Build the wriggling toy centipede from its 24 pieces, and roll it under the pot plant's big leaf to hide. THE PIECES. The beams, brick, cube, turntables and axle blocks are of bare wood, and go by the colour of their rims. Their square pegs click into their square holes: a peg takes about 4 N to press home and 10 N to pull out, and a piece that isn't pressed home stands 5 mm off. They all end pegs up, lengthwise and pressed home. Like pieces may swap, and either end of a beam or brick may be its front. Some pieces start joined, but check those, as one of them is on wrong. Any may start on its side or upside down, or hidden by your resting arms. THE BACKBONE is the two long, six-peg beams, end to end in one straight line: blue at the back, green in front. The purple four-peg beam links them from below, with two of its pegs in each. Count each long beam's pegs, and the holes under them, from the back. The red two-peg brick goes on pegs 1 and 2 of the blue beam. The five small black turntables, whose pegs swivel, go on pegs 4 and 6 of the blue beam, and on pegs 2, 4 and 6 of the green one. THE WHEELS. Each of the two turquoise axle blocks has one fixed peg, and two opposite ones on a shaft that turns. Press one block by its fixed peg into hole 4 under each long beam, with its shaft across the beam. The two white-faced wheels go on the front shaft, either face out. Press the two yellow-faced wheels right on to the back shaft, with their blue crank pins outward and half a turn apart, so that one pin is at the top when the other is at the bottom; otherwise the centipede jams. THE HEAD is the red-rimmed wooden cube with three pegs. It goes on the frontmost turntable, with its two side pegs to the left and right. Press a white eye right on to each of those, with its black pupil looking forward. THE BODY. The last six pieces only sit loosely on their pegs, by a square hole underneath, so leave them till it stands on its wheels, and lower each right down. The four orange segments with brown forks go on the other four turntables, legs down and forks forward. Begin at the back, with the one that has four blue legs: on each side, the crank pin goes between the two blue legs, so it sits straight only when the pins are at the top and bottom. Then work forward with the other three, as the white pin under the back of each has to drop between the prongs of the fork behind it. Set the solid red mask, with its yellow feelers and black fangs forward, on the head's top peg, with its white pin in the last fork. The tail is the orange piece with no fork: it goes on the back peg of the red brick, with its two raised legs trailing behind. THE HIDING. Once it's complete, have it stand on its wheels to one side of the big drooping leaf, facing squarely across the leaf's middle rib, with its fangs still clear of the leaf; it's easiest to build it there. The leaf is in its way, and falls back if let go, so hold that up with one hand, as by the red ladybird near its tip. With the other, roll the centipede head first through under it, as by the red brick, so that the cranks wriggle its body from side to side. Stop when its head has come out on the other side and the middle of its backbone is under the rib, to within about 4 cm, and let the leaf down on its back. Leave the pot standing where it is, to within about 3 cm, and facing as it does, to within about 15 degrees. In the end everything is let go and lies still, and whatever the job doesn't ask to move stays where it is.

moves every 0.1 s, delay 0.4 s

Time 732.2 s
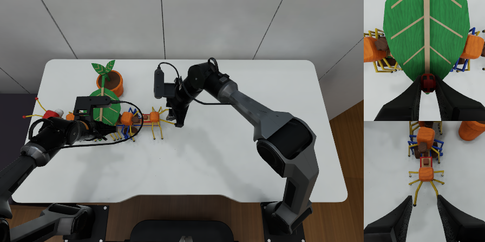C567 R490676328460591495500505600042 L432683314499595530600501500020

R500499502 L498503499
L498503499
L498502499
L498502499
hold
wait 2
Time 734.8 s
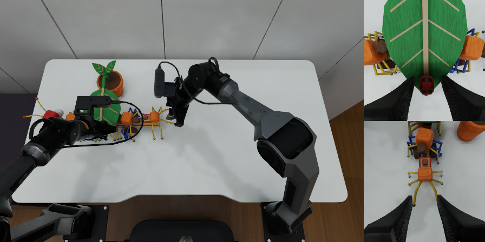C567 R490676329459591495500505600042 L432683315499595531600501499045

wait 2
R512490502501505500500 L500495498
R523481504502510501500 L500490497
R531475505503514501500 L500486496
R534474505503516501500 L500480498
R536476504503516500500 L500477499
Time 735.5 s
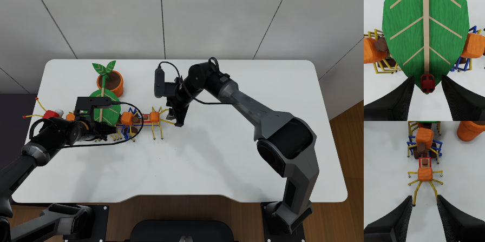C567 R490675329459591496501505600042 L431683314499595530600502499045

R535478503503515500500 L501478499
R537479501503515500500 L501477499503501499500
R538479499503516500500 L502475498504501498500
R535481498503515500500 L502475498505501498500
R536482497503516501500 L504473497507503497500
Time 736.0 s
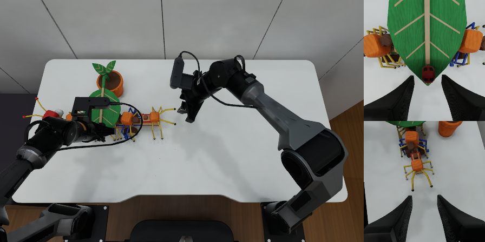C567 R503663331456590509523502597042 L431679311498596528600503499045

R538483495503517501500 L505472496509504496500
R535486495503515501500 L506474497509505496500
R535486493503516501500 L506476497509505496500
R537487492504517501500 L505478497509505496500
R533490492503515501500 L504481498509504497500
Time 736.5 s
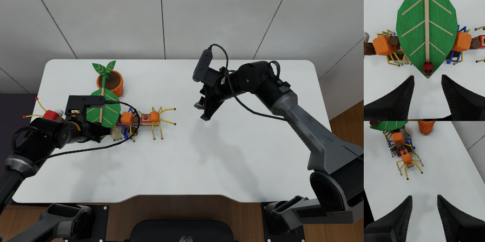C567 R517653330457587522544499590042 L431671309499594533600502497045

R534491491504516502500 L504482497509504497500
R536491488504517502500 L503483496510505497500
R531494490503514501500 L503486497509504497500
R532495488503515502500 L504486498510505497500
R535497485504517502500 L504484500511504497500
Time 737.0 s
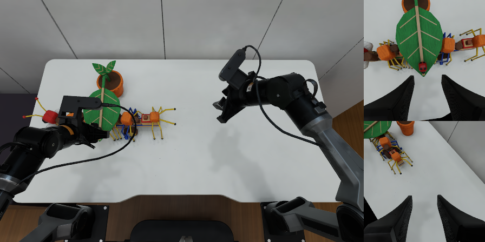C567 R530646327460584535563498578042 L433664308505590543599500490045

R529499488503514502500 L503486501510503498500
R530501487504516502500 L503485501511504498500
R533503484505517503500 L503484500512504498500
R526503487504514502500 L503486500510503498500
R525506487504514502500 L503486500511503498500
